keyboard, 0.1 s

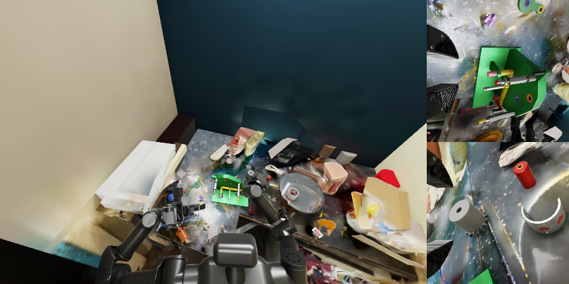R 295 1079 712, 2 75 66, -72 47 -51, 74. L -80 1008 446, 57 67 48, 81 -55 -20, 35. Camera 1192, 0 71 70, 100 0 0

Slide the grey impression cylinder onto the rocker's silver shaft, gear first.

R> d2 f1 w2 k1 e1 j2
